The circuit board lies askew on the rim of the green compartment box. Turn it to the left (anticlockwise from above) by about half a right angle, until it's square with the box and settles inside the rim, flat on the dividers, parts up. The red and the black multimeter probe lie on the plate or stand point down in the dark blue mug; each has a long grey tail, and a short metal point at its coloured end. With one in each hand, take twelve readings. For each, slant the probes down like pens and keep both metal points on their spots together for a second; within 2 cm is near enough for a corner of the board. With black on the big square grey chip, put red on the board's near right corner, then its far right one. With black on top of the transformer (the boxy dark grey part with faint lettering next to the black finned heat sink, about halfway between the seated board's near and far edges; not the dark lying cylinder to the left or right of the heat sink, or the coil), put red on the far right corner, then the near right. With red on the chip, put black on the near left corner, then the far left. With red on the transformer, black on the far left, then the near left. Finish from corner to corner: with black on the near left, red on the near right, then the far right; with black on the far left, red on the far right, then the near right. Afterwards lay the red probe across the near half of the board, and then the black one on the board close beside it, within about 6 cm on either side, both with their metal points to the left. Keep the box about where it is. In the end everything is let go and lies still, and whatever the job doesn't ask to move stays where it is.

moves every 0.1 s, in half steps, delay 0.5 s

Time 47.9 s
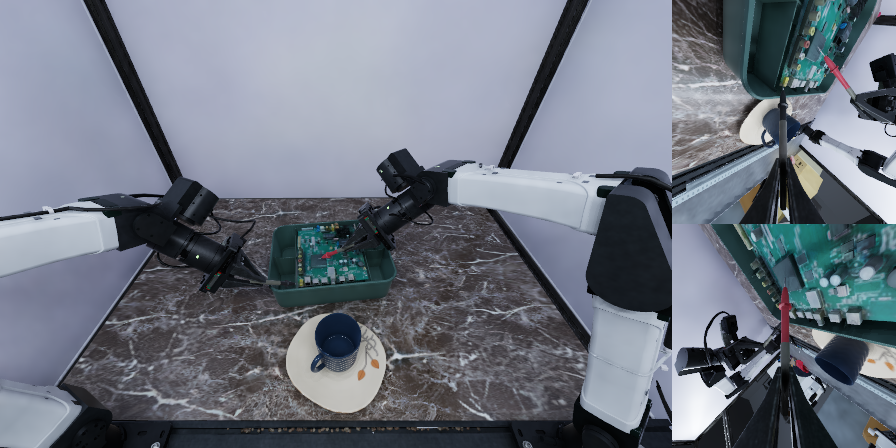C540 R504602349421560488559568456007 L462601327574568500563431536007

L500494503508500497493
L500492503508500497493
L501488511508498497493
L503484521508498497493
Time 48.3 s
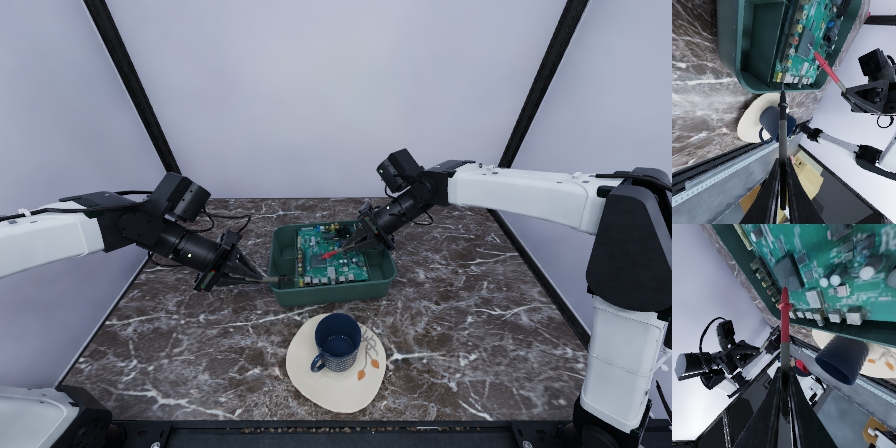C540 R504602349421560488559568456007 L462600326574567501563430535007

L503476551508492497493
L503464578510488495493
L506458617510486495493
L509460641510484495493
L509474652507484498493
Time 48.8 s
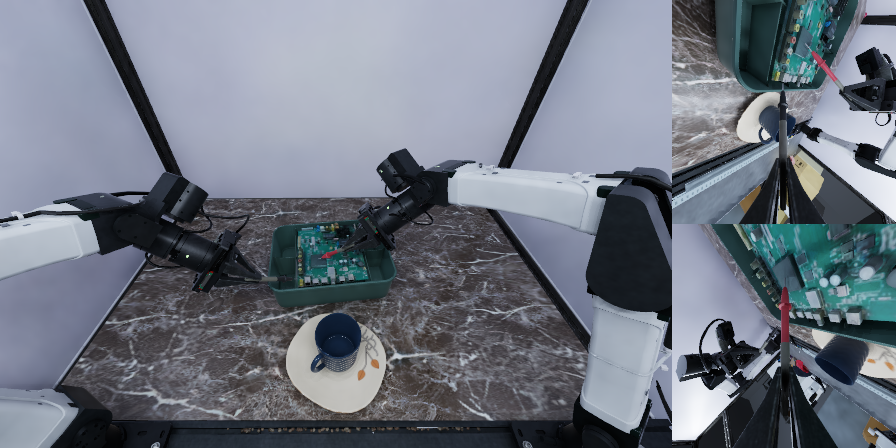C540 R504602349421560488559568456007 L462599326575566503562429534007

L509486652504486498493
L510500637503488500493
L506512623500490500493
L504524586497494500493
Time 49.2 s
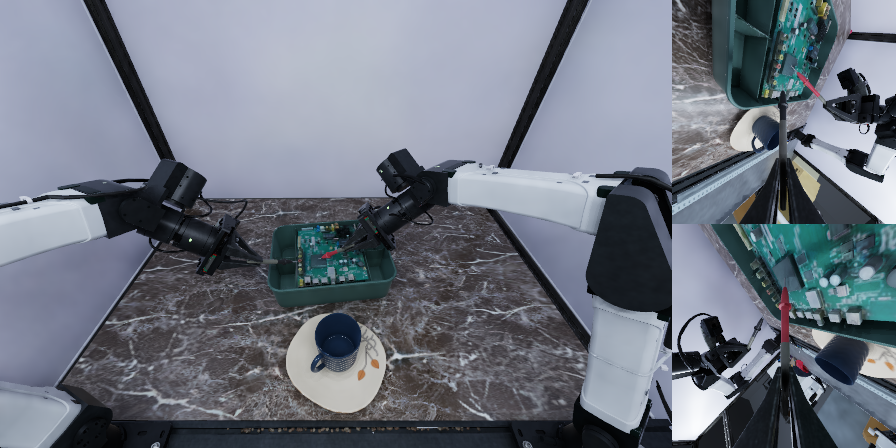C540 R504602349421560488559568456007 L462595337576565509559427535007

L505530561496496502493
L505530537495498503493
L507528525496500502493
L503522518496498502493
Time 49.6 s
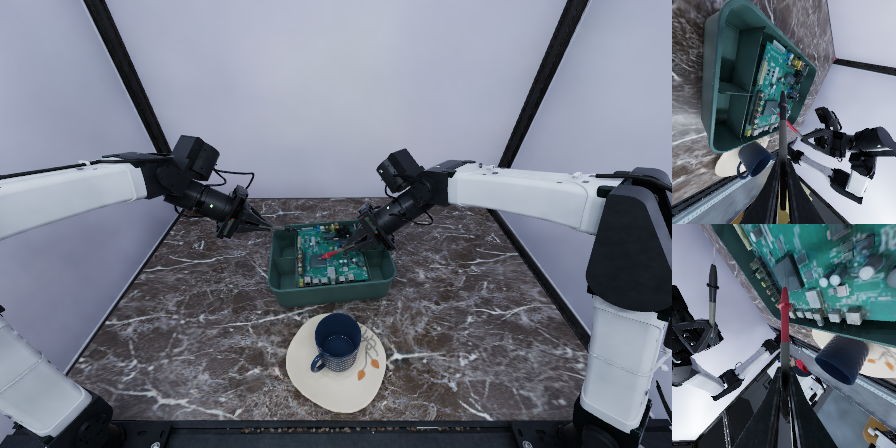C540 R504602349421560488559568456007 L463594359575564516555426539007

L499520513
L495518512496498502493
L491520513
L489524512493496502493
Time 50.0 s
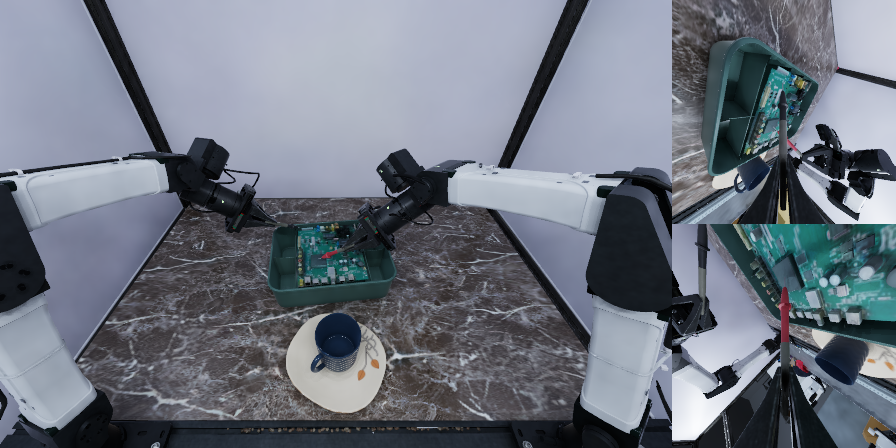C540 R504602349421560488559568456007 L463600367574566515555429543007

L491526510493496502493
L495522506493498502493
L499520504
L500518506
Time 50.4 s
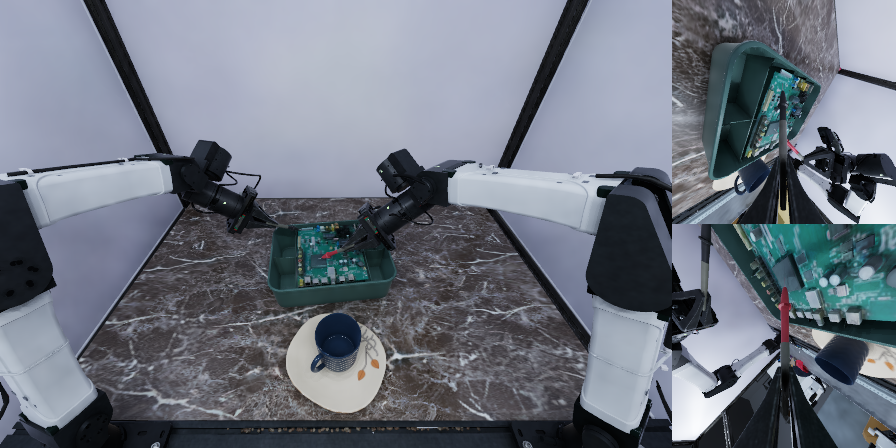C540 R504602349421560488559568456007 L463601368573566514555429544007

L502516504496500502493
L502516504
L502512504
L502512504
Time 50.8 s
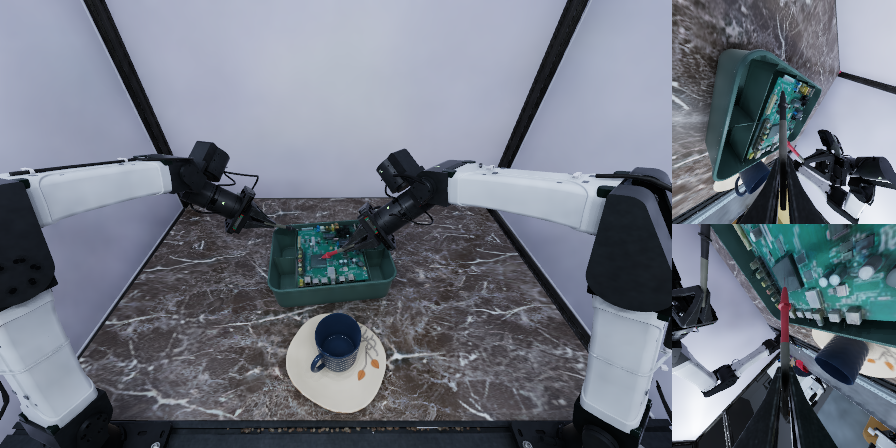C540 R504602349421560488559568456007 L461602369573567515555430545007

L502512504
L502512504
L500508503
hold
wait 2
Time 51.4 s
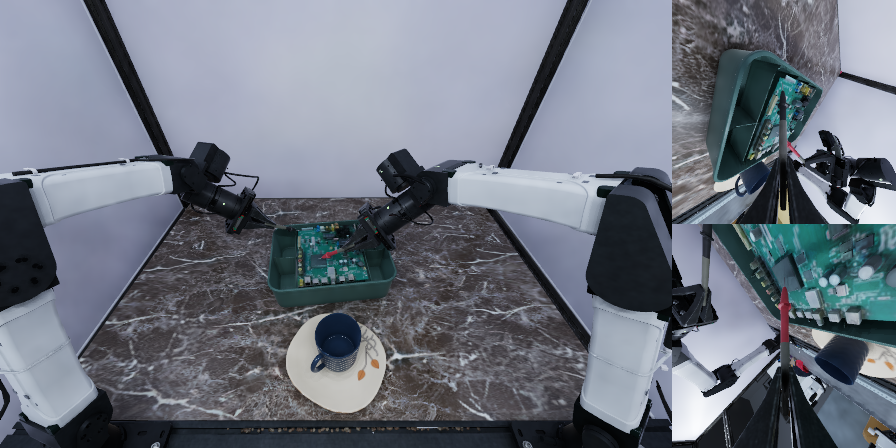C540 R504602349421560488559568456007 L461603369573567514555430546007

hold
hold
hold
hold
R503476497506500502494 L500500500
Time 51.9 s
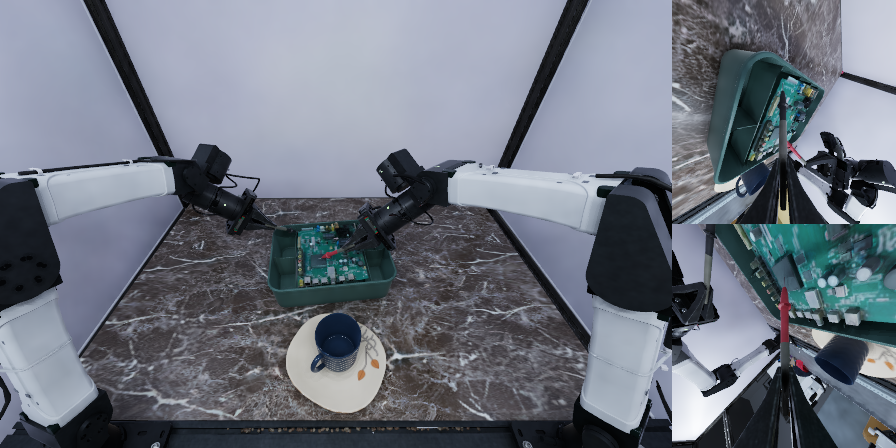C540 R504602349421560488559568456007 L462604369573567514555430546007

R505452494510500506494
R505452494510500506494
R505454494510500506494
R503456497512500508494
R499458499510498509494
R497458500512498511494
R497458500512498511494
R497460500512498511494
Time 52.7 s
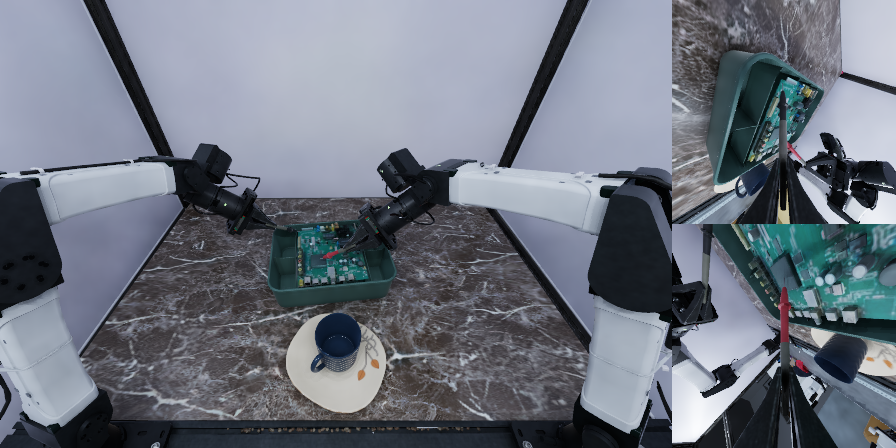C540 R505602349422561488559567455007 L462603370573567514555430546007

R496466502510498509494
R508472512509502508494
R520482523507506507494
R538482539506512505494
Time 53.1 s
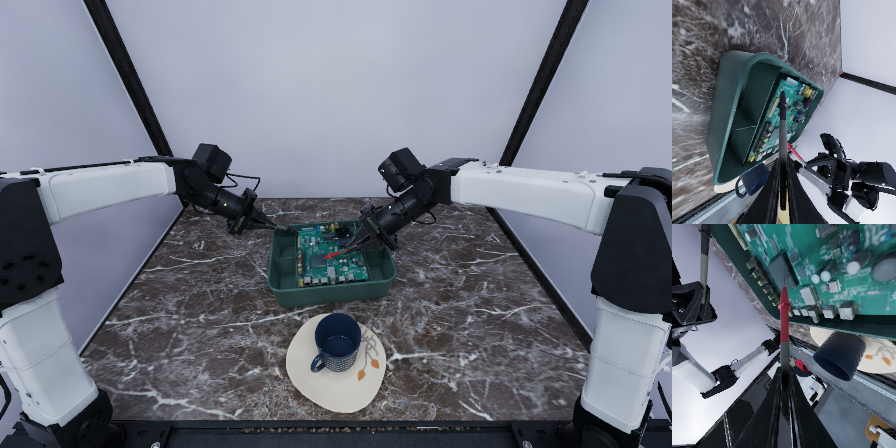C540 R505601348422562488559566455007 L462603370573567514555430546007

R556480552506516505494
R565496565502520504494
R564516567499520501494
R544534550494514498494
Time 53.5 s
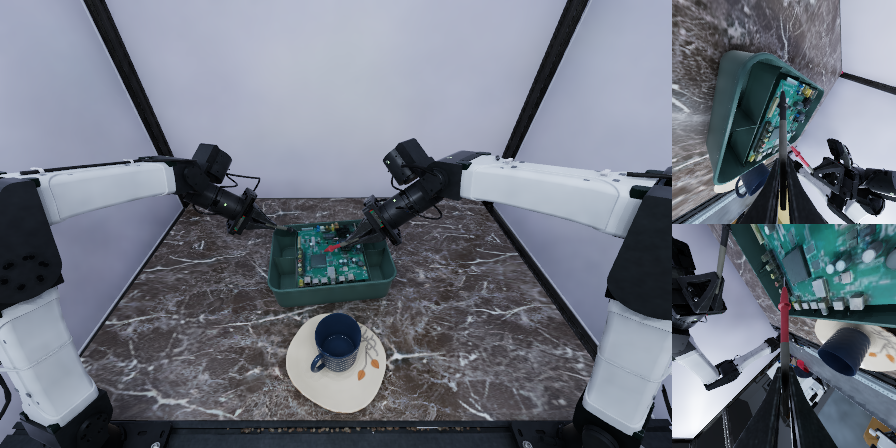C540 R505596348420560491557570458007 L462603370573567514555430546007

R526544534491508498494
R514548520490504496494
R512554513490502496494
R512558513488502495494
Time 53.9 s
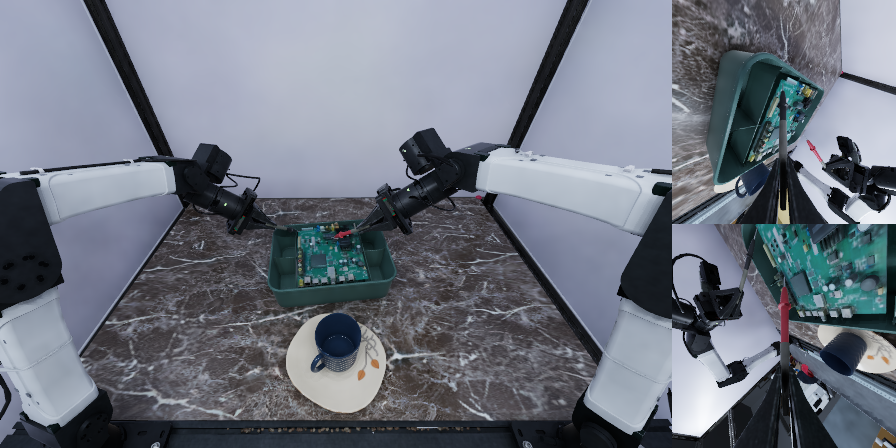C540 R513592355419558499552573455007 L462603370573567514555430546007

R513560512487502497494
R512554513488502495494
R511554512488502495494
R508550512490502496494
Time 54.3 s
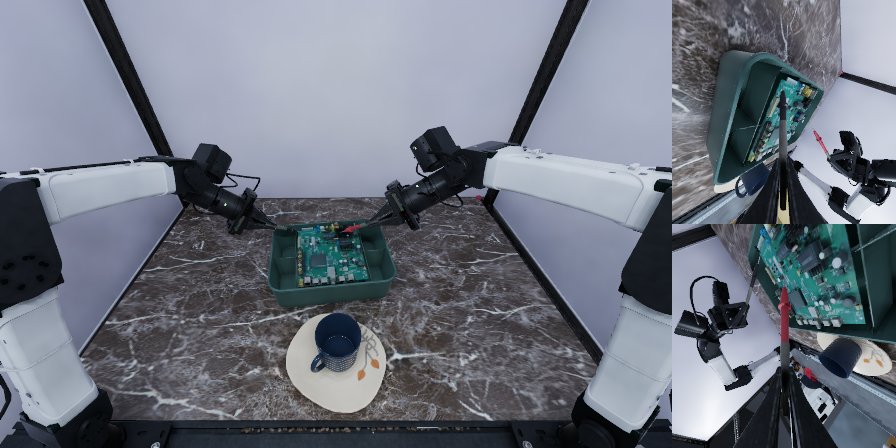C540 R517593358419559503550572452007 L462603370573567514555430546007

R508550512490502496494
R506548511490502496494
R505542512491500498494
R504540514491502498494
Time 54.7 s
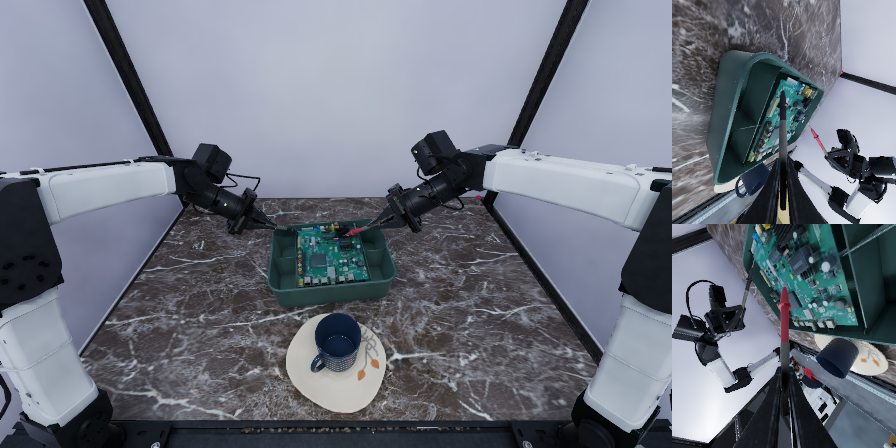C540 R518595359420559503551571451007 L462603370573567514555430546007

R504540514491502498494
R505540515491502498494
R505540515491500498494
R505540515491502498494
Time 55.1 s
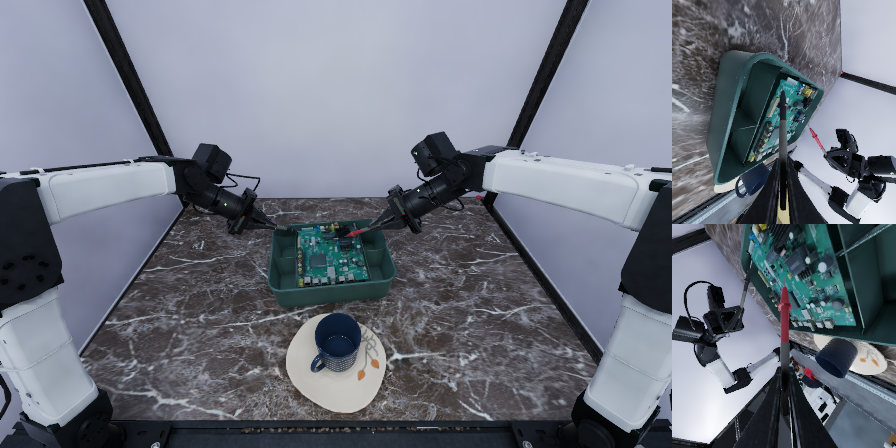C540 R518596358420560502551570450007 L462603369573567514555430546007

R504536511493500499494
R500520506
R500506500
R500506497
R500506497
R500504497
R500504497
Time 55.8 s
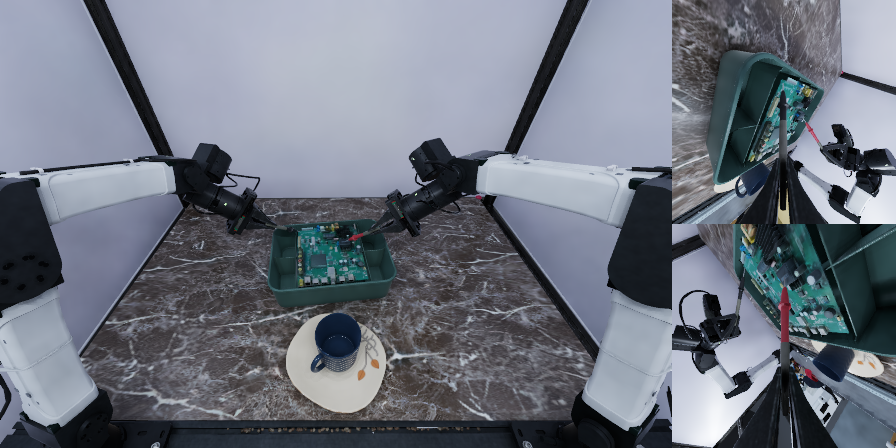C540 R519600360420560501551568447007 L462603369573567514555431546007

R501504496
R501504496
R501504496
R501504499
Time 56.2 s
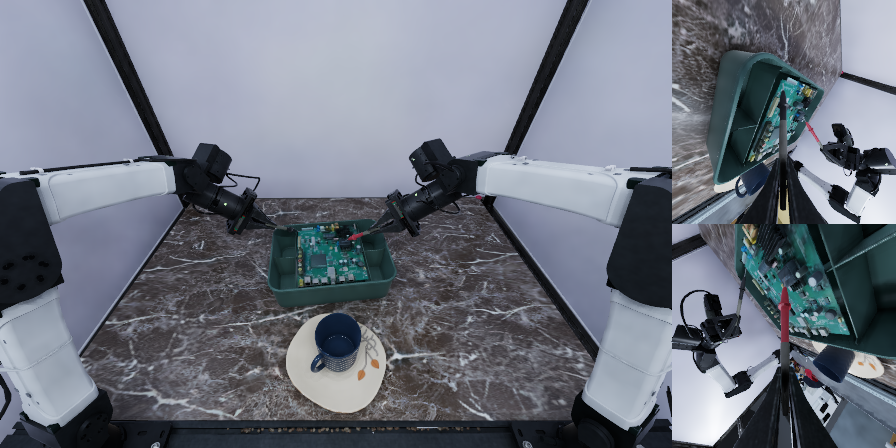C540 R519600360420560501551569448007 L462603369573567514555431546007

R501504499
R501502499
R503504497
R503502497
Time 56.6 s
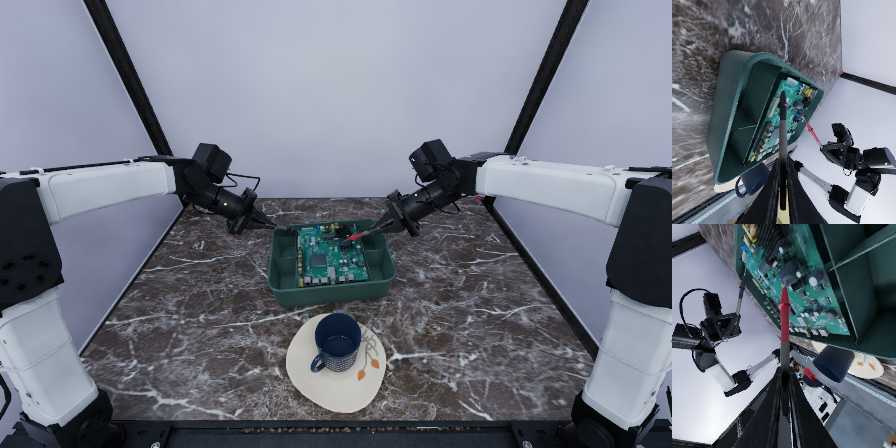C540 R519600360420560501551569449007 L462603369573567514556431546007

R501502499
R500500497 L498478496505500497493
L497454492511500496493
L498454493511500496493
L498456493511500496493
L501458496511500494493
L504462498511502494493
L504462498512502492493
L506460500512502492493
L506462500512502492493
L507470504509502492493
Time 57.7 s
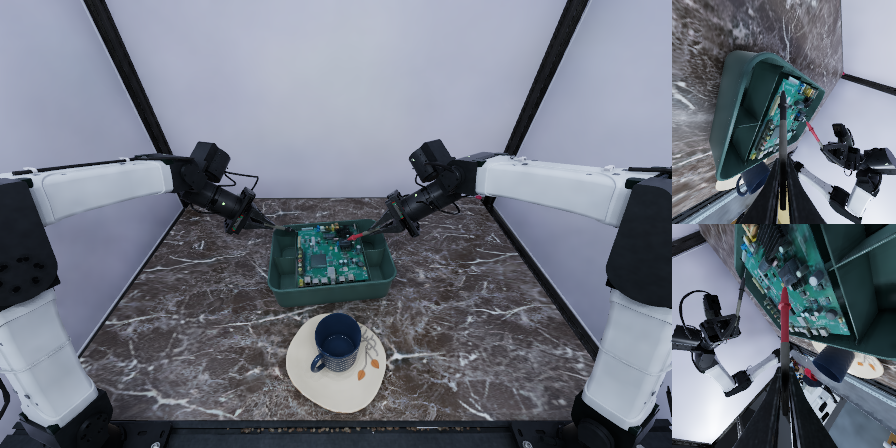C540 R519600360420559500551569449007 L461603369571569515556432546007

L506484502505502494493
L507494501
L508490475501504496493
L508482451503506497493
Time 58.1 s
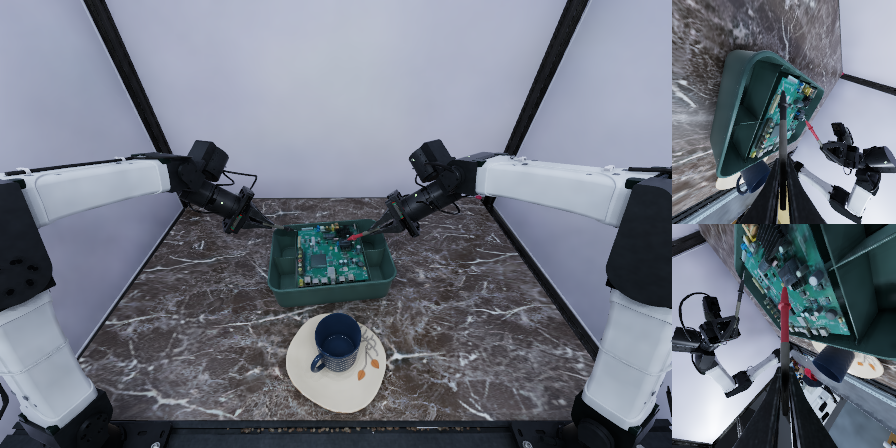C540 R519600360420560500551569449007 L460600368572568516556430545007

L510474413504510496493
L514462387507514495493
L522470367505520497493
L523482360503522497493
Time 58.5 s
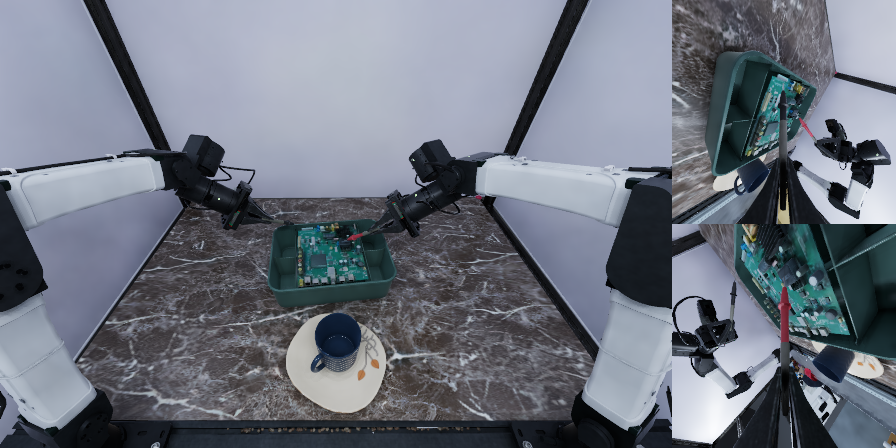C540 R519600360420560500551569448007 L461598368573566518555428543007

L520502368500522500493
L515518377497522500493
L511528409493516502493
L509536436489514504493
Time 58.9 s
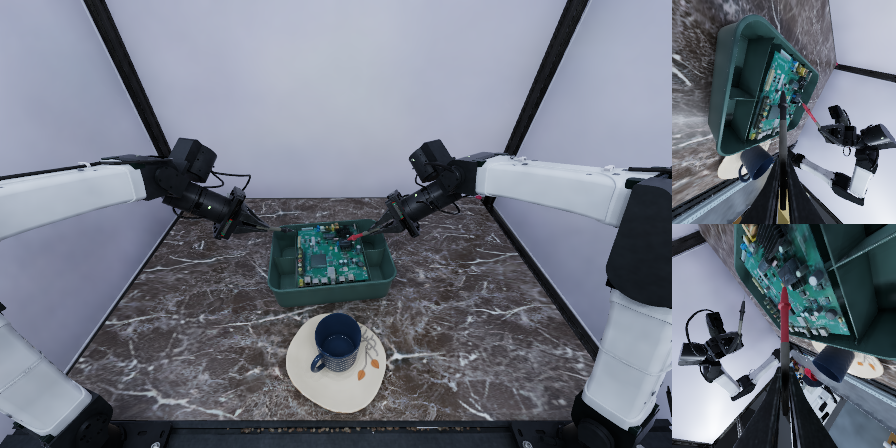C540 R519600360420560500551569448007 L461593353575565516556426538007

L511542470486508507493
L511548491483504507493
L508550499482502508493
L507556504481502510493
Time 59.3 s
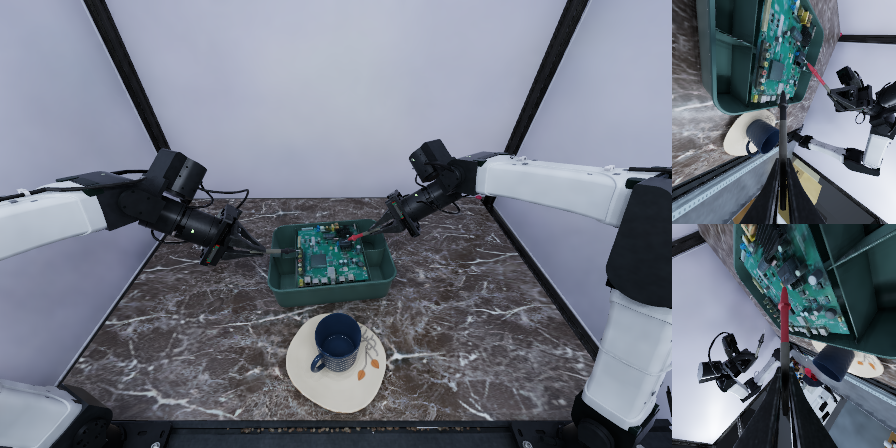C540 R519600360420560500551569448007 L463592333577564509559425530007

L503550503484502510493
L499544499485500508493
L493538493488500505493
L490538491488498505493
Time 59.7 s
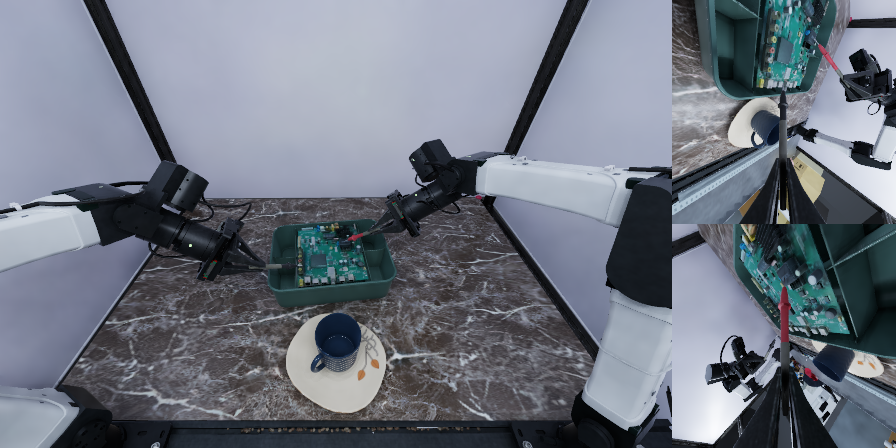C540 R519600360420560500551569448007 L464595329576565505560426530007

L488534489488498505493
L490526491490498505493
L493518496495498503493
L494514498
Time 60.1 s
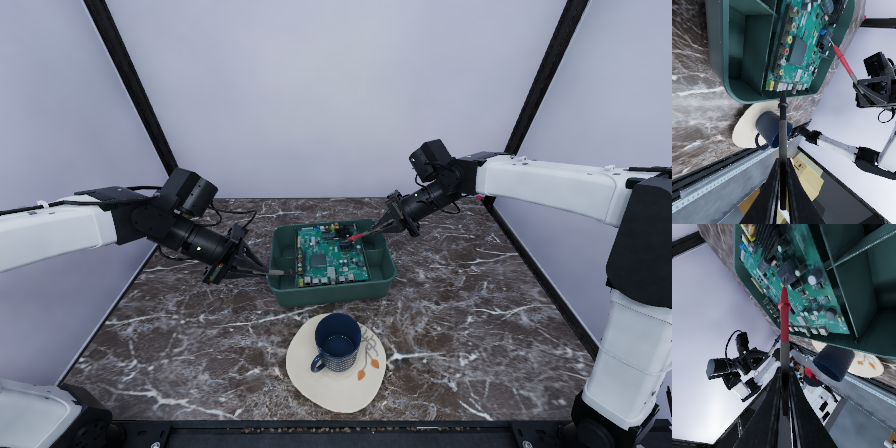C540 R519600360420560500551569448007 L464600330574567502563430534007

L494508500
L497506503
L497506503
L497506503
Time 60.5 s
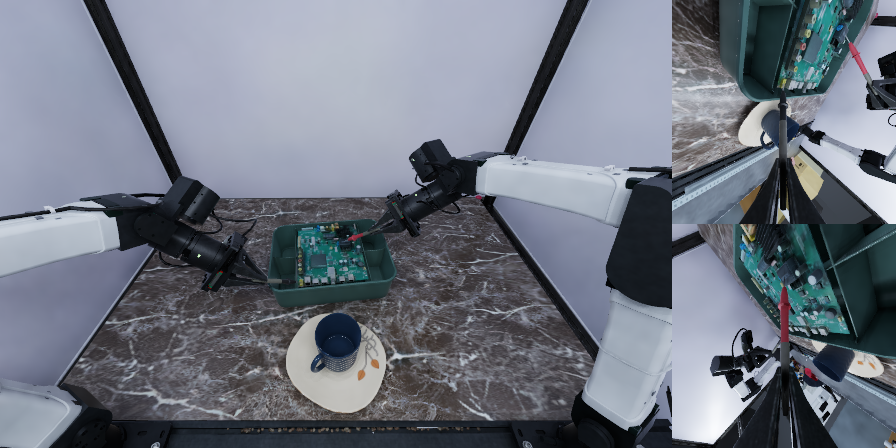C540 R519600360420560500551568448007 L463604328573568499564432537007

L497506503
L497506503
L497506503
L497506503
L497506503
L497506503
L499506501
L499506501
L500506500
L500504500
L500504500
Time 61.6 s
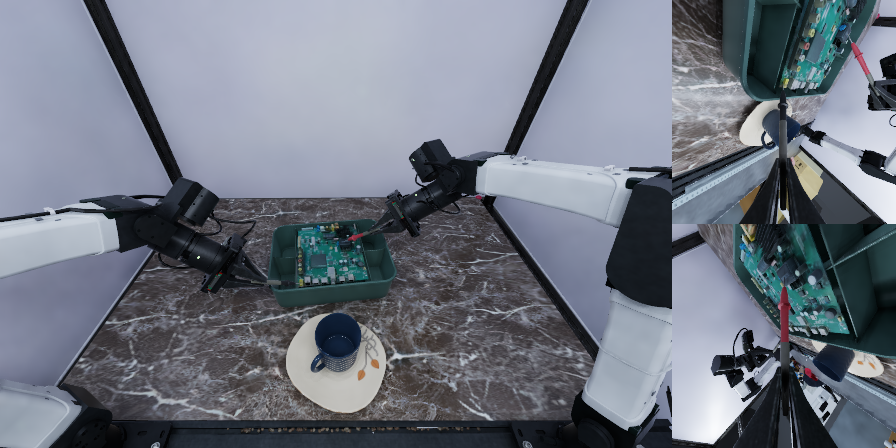C540 R519600360420560500551568448007 L463604328573568500564432537007

L500504500
L499504499
L499504499
L499504499
L499504499
L499504499
R503476497506500502494 L499502499
R504452493512500505494 L500500500
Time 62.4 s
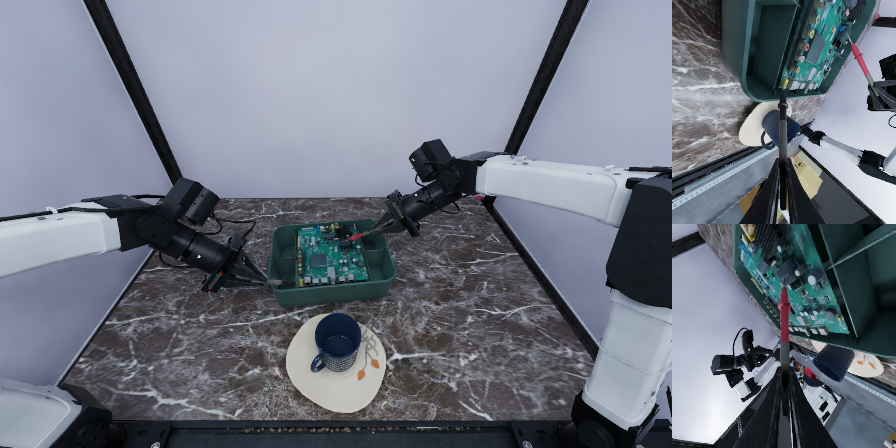C540 R519600360420560500551568448007 L463604328573568499563433538007

R504454493512500505494
R504454493512500505494
R502456494510500506494
R501458496510500506494
R500458497510500506494
R498458496510498506494
R498460496509498508494
R497466497509498508494
R497480500506498505494
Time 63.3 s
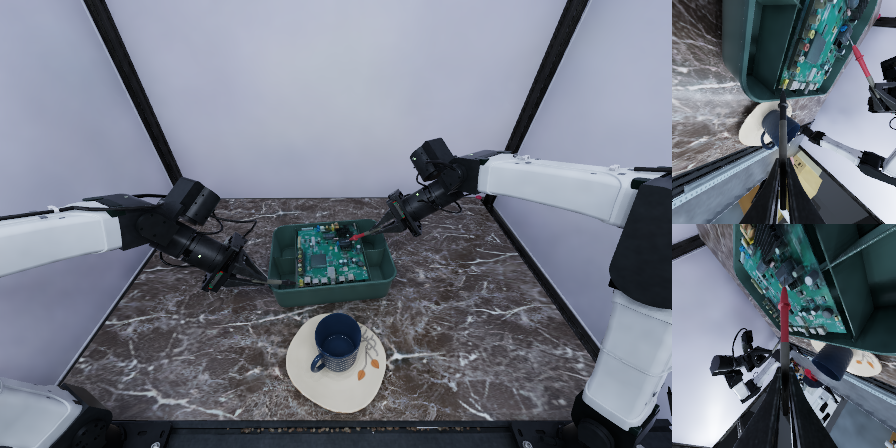C540 R520600360421561501551568447007 L463604328573568499564433538007

R496492499
R503496481
R509494463
R523492429500496503494
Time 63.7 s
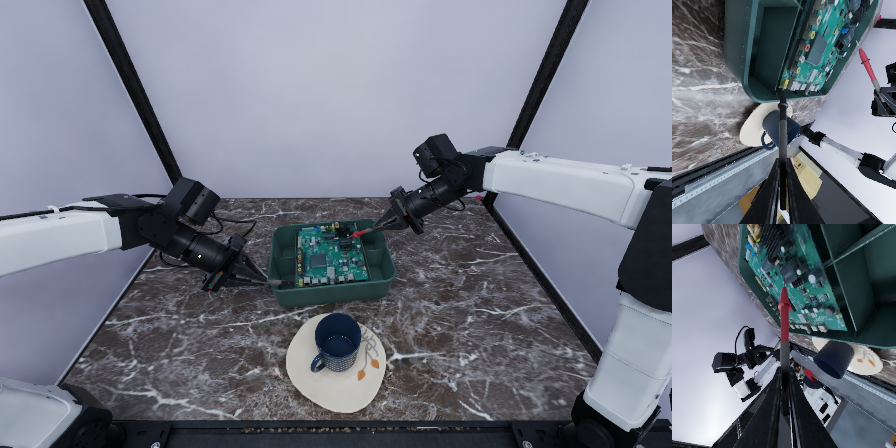C540 R520596359420560503550570449007 L463604328572569499564433538007

R531492405
R535500394497494500494
R532508397496494502494
R525530421491494498494
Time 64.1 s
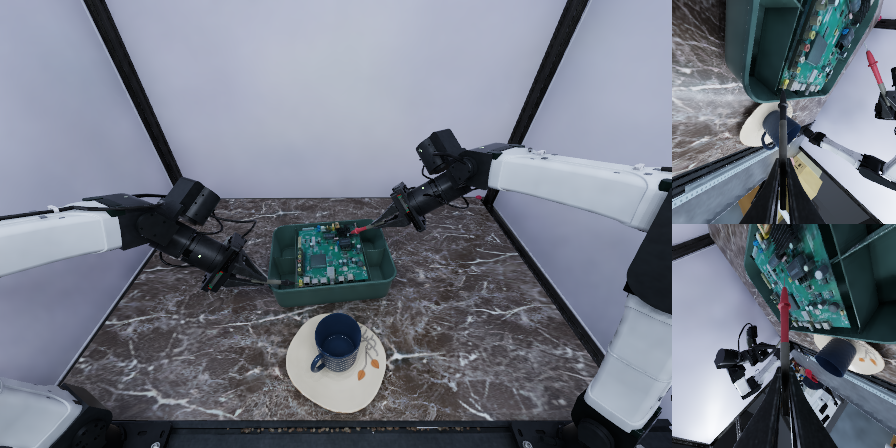C540 R521594358420559504550571450007 L463604328572569499564433539007

R517548438487494497494
R505560467484496494494
R498566485481496491494
R494562495483496493494
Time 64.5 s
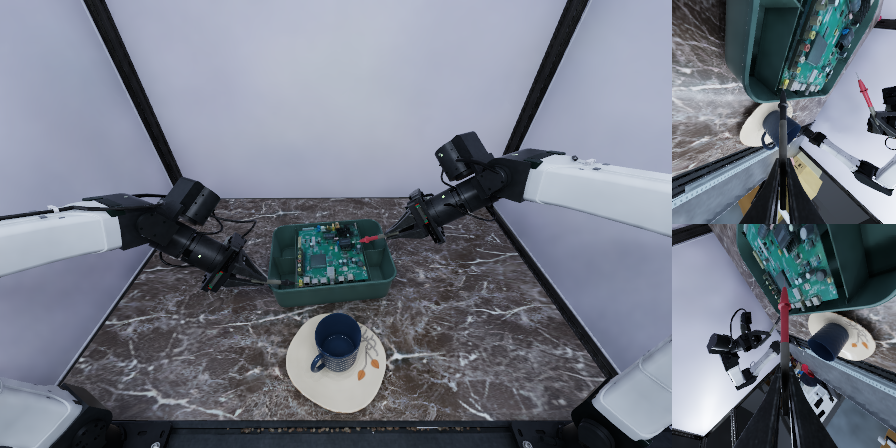C540 R526590343419558504550573453007 L463604328572569499564434539007

R493564502483498493494
R497564500481498491494
R503560497483500493494
R508554494484500494494
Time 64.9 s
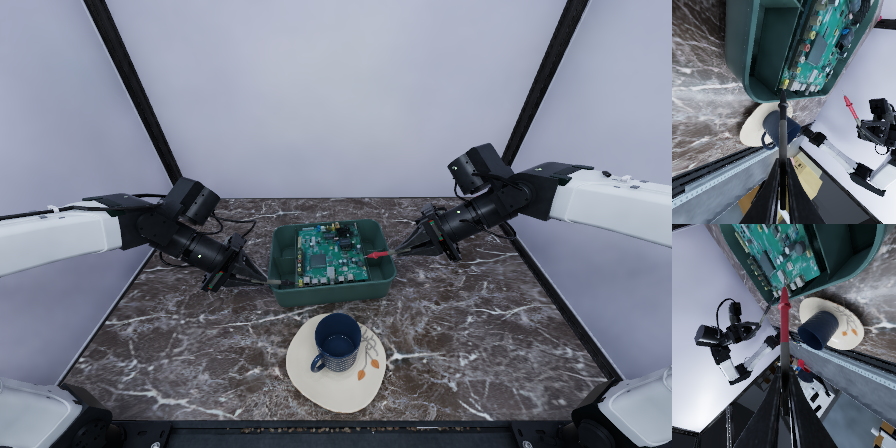C540 R529593336420560501551570451007 L463604328572569499564434539007

R512554489484500494494
R513554485484500494494
R515552486484502494494
R512544489487502497494
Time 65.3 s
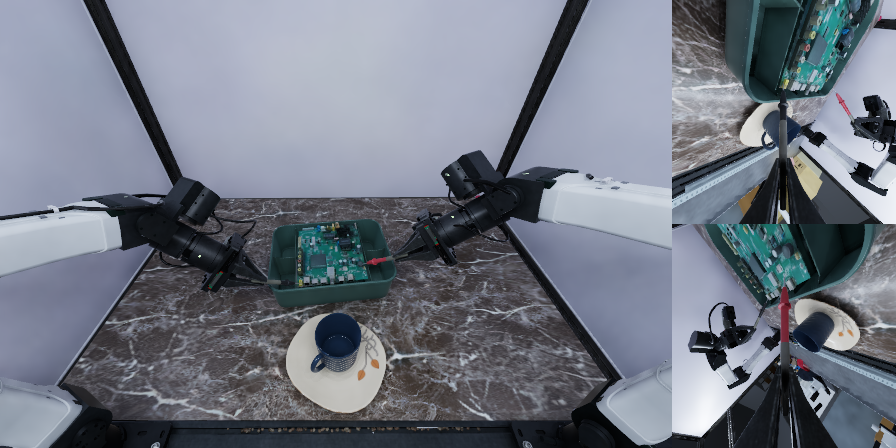C540 R528597337421561499553567448007 L463604328572569499564434539007

R511536494490502496494
R508528497491500498494
R506522500493500499494
R506522500493500499494
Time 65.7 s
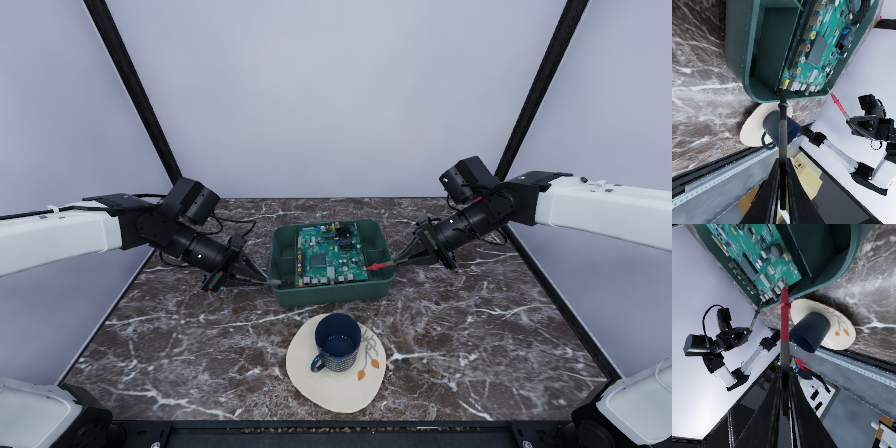C540 R529600336422563497554565446007 L463604328572569499564434539007

R506522500493500499494
R506522500493500499494
R506522500493500499494
R506522500493500499494
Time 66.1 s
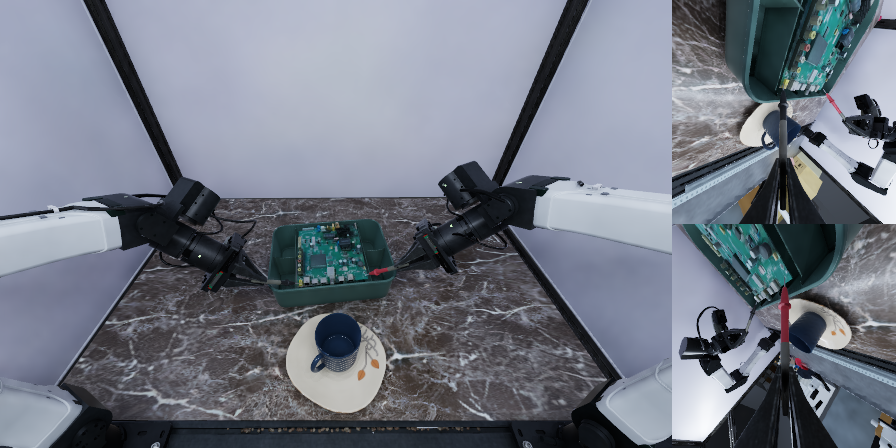C540 R529601335422563496554564446007 L463604328572569499564434539007

R506522500493500499494
R504522498494500498494
R503520497
R500514497
R501508499
R501506499
R501506499
R503506497
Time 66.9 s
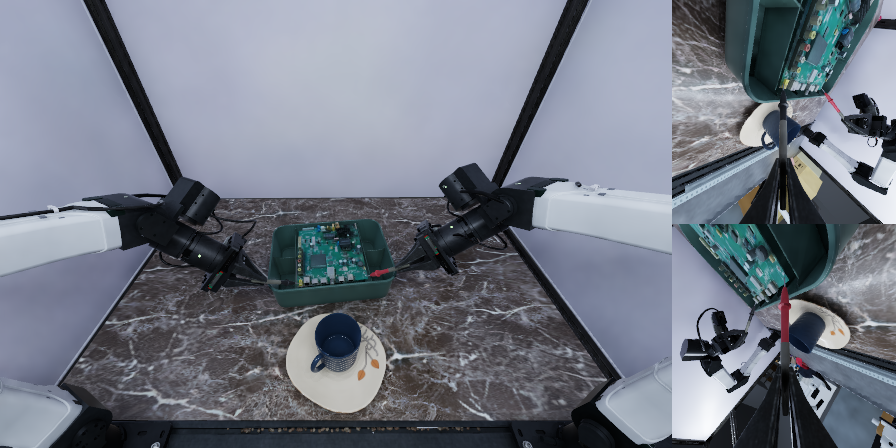C540 R530603335422563495554563444007 L463604328572569499564433538007

R503506497
R503506497
R503506497
R503506497
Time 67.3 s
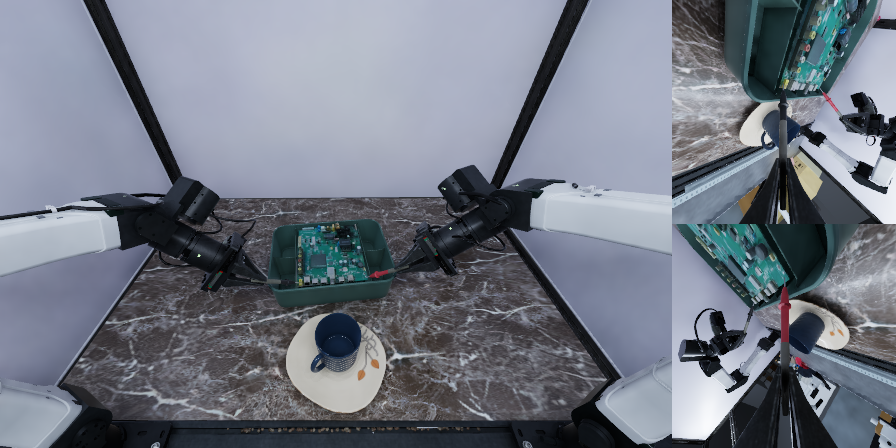C540 R530603335422562495554563445007 L463604328572569499564433538007

R503504497
R503504497
R504504498
R507482493504502501494
R509458487512502505494
R508460488512502505494
R505460491512502505494
R500464500510500506494
R497470503509500505494
R497470503509500505494
R497468503509500505494
R496470504509500505494
R496472504509500505494
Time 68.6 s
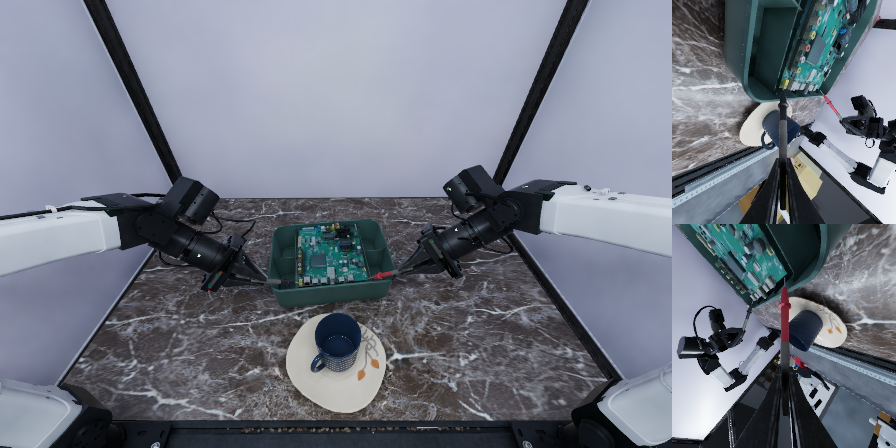C540 R531602333422563496554564445007 L463604328572569499564433538007

R494472516509502505494
R493472526507502504494
R487462558510504506494
R481454588512508508494
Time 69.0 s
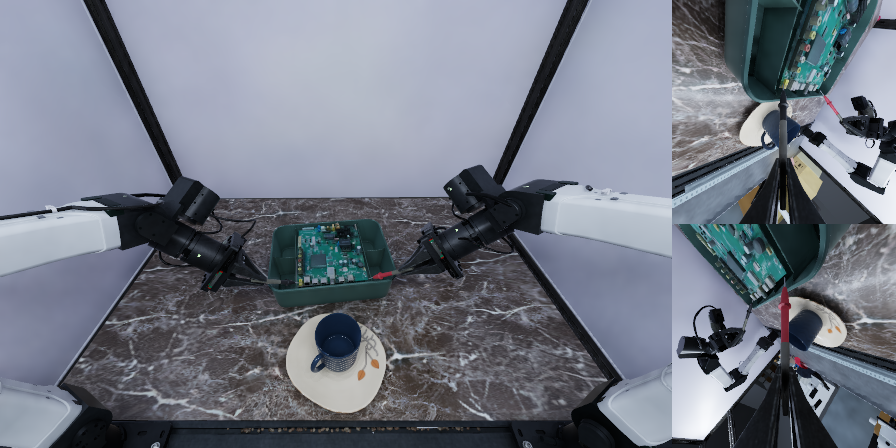C540 R531601333422562496554564446007 L463604328572569499564433538007

R476466623510510506494
R476484645507512504494
R474500653506512502494
R473506655506510502494
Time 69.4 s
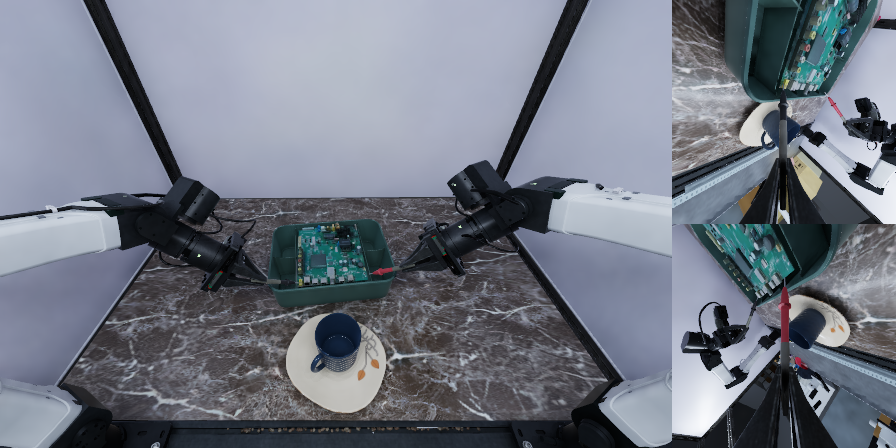C540 R531597334421561499552568448007 L463604328572569499564433538007

R477518637504508504494
R481528624503508503494
R490542587497506500494
R491544564496504499494
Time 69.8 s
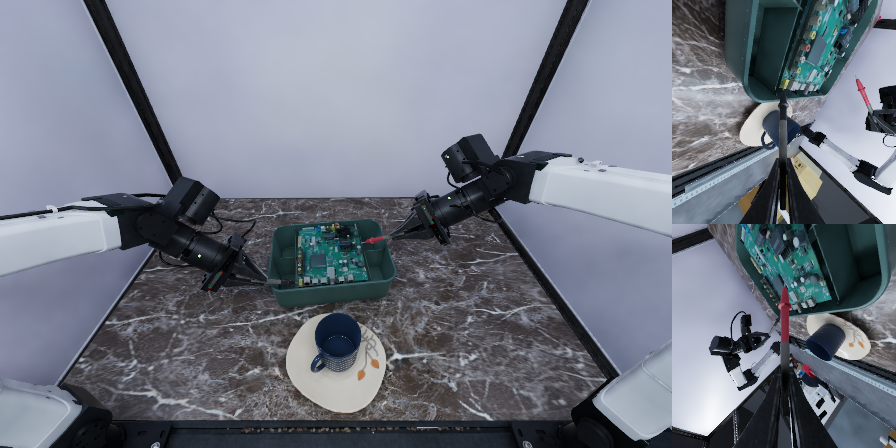C540 R527592350419559506548572450007 L463604328572569499564433538007

R494542540496502499494
R496540529496502499494
R501536523496502499494
R506534521494502498494
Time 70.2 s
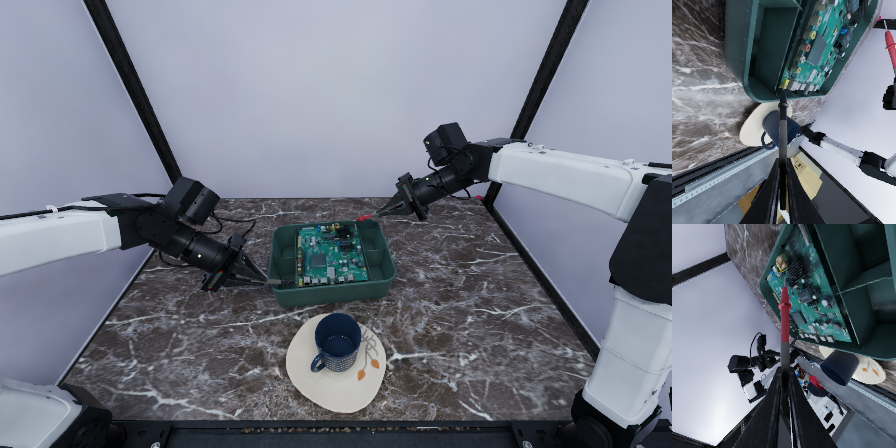C540 R524595372419558511545573449007 L463604328572569499564433538007

R508534521496504499494
R511534521494504498494
R513530522496504499494
R511532521494504498494
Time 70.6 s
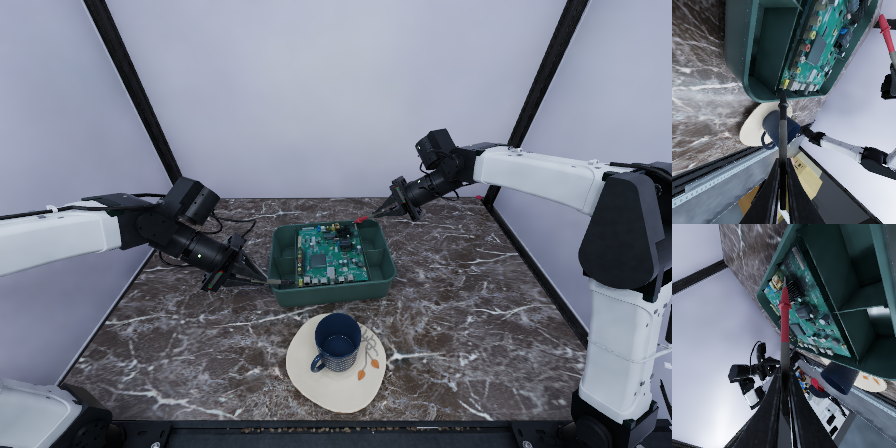C540 R523599374420559509546571447007 L463604328572569499564433538007

R510532519496504499494
R507530517
R504524514
R502522513
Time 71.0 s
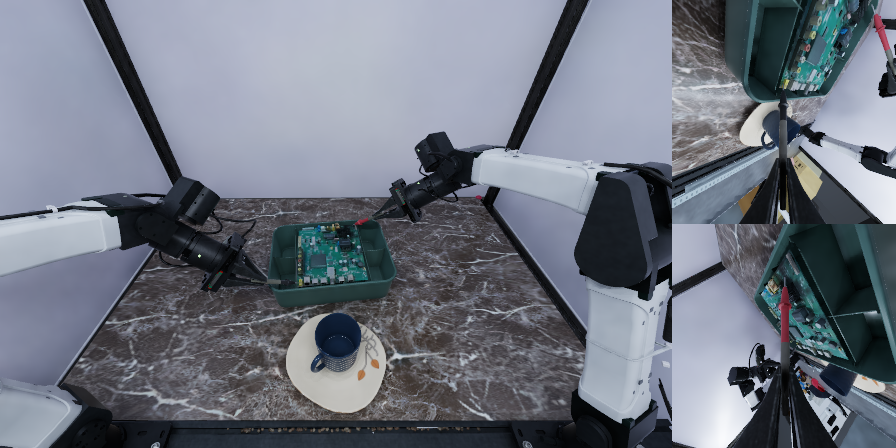C540 R523601375420559509546570445007 L463604328572569499564433538007

R502522513
R504522514
R504522514
R502522513
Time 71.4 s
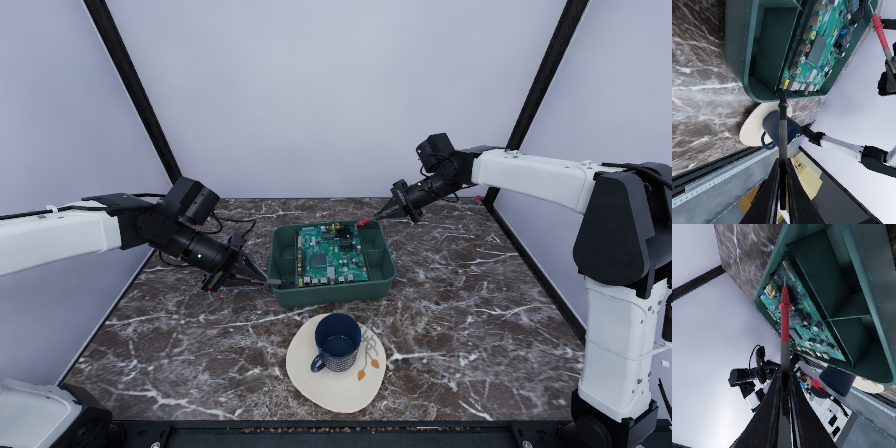C540 R524602376420560509546569444007 L463604328572569499564433538007

R502522513
R502520513
R502516513
R501508508
R502506504
R501504501
R501504499
R501504499
R501504499
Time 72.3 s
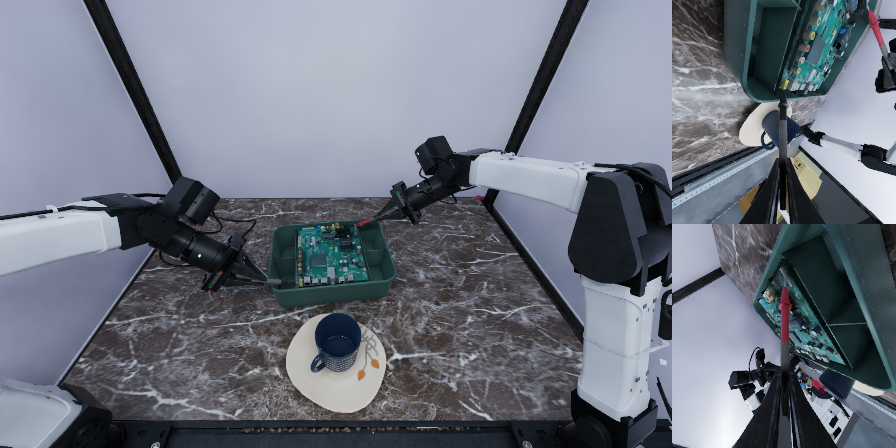C540 R525604377420560510545569444007 L463604328573569499564433538007

R501504499
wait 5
R500502500 L495480493508502497493
R500500500 L492458488515502492493
L492458488515500492493
L496460489514502493493
R500496497 L500472494510502495493
R500496497 L501486499505502497493
R500496497 L500486500505502497493
